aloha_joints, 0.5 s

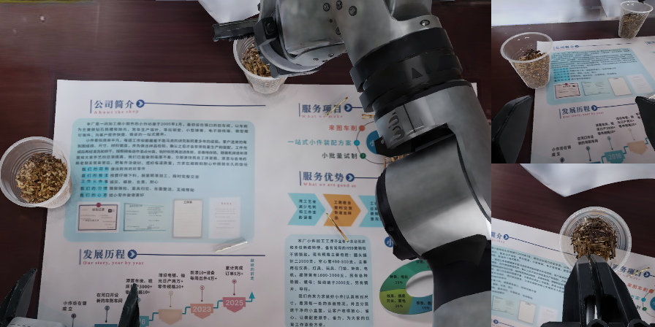R joints -83 -10 22 62 76 75 -34, 376 -19 87, 27 19 -94, 24 -96 -13, 2. L joints 53 14 -9 -41 -4 -1 -4, 158 138 82, 92 -15 -35, -16 -99 1, 81. Camera 77 -2 742, 28 0 -96, 1 -100 0
[0.926, 0.237, -0.165, -0.722, -0.064, -0.015, -0.078, 1.00, -1.453, -0.170, 0.375, 1.080, 1.319, 1.308, -0.597, 0.02]

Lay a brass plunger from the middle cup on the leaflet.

[0.926, 0.237, -0.165, -0.722, -0.064, -0.015, -0.078, 1.00, -1.168, -0.215, 0.192, 0.591, 1.606, 1.365, -1.012, 0.01]
